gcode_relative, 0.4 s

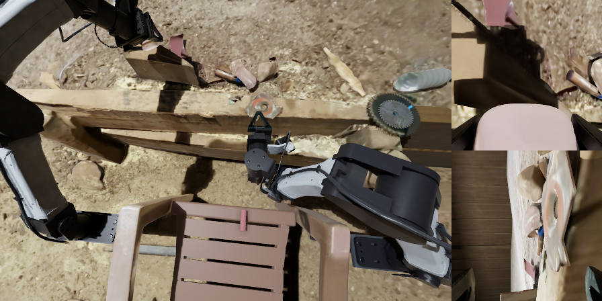R 352 -63 43, 100 0 -8, -8 -6 -100, 81. L 553 289 164, 49 -28 -83, 10 -92 37, 65. Camera 60 1 564, 34 6 -94, 8 -100 -4

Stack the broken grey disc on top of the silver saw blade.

T1 G91 G1 X-0.1 Y0.2 Z-0.8 A0.0 B-0.3 C-0.2 S82.4
T2 G91 G1 X17.2 Y33.1 Z3.1 A7.7 B-6.1 C-1.9 S50.2
